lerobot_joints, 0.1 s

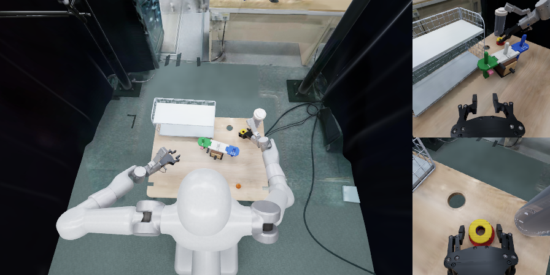R joints 32 28 -39 -47 28 16 23, 598 -249 46, 64 35 -68, 49 -87 1, 63. L joints 8 81 37 -116 -54 -7 -7, 364 195 216, 62 -63 -47, -71 -70 0, 31. Camera -17 -4 1415, 38 2 -92, 3 -100 -1
{"right_j1.pos": 32.4, "right_j2.pos": 28.3, "right_j3.pos": -39.3, "right_j4.pos": -46.9, "right_j5.pos": 28.5, "right_j6.pos": 16.3, "right_j7.pos": 23.2, "right_grip.pos": 89, "left_j1.pos": 8.1, "left_j2.pos": 81.3, "left_j3.pos": 36.9, "left_j4.pos": -115.6, "left_j5.pos": -54.3, "left_j6.pos": -7.3, "left_j7.pos": -6.6, "left_grip.pos": 44}

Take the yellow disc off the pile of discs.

{"right_j1.pos": 33.8, "right_j2.pos": 26.9, "right_j3.pos": -39.7, "right_j4.pos": -44.2, "right_j5.pos": 28.1, "right_j6.pos": 15.5, "right_j7.pos": 23.5, "right_grip.pos": 83, "left_j1.pos": 8.1, "left_j2.pos": 81.3, "left_j3.pos": 36.9, "left_j4.pos": -115.6, "left_j5.pos": -54.3, "left_j6.pos": -7.3, "left_j7.pos": -6.6, "left_grip.pos": 45}
